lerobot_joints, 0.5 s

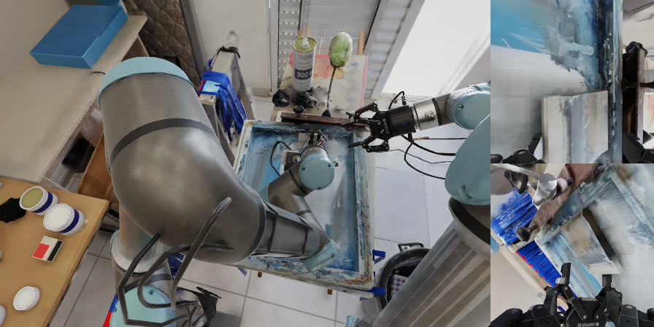R joints 74 -61 97 -87 -36 175, 582 -80 133, -13 88 -46, -57 -44 -69, 61. L joints 38 -62 126 -183 -55 44, 570 13 49, 69 5 -72, 72 4 70, 88. Camera 58 16 775, 49 24 -84, 25 -96 -13
{"right_j1.pos": 74.1, "right_j2.pos": -60.9, "right_j3.pos": 96.9, "right_j4.pos": -87.5, "right_j5.pos": -35.8, "right_j6.pos": 174.7, "right_grip.pos": 70, "left_j1.pos": 37.6, "left_j2.pos": -61.5, "left_j3.pos": 126.4, "left_j4.pos": -182.8, "left_j5.pos": -54.7, "left_j6.pos": 43.5, "left_grip.pos": 100}

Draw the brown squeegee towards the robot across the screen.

{"right_j1.pos": 74.1, "right_j2.pos": -60.9, "right_j3.pos": 96.9, "right_j4.pos": -87.5, "right_j5.pos": -35.8, "right_j6.pos": 174.7, "right_grip.pos": 71, "left_j1.pos": 36.0, "left_j2.pos": -61.2, "left_j3.pos": 128.4, "left_j4.pos": -188.6, "left_j5.pos": -50.6, "left_j6.pos": 44.1, "left_grip.pos": 100}
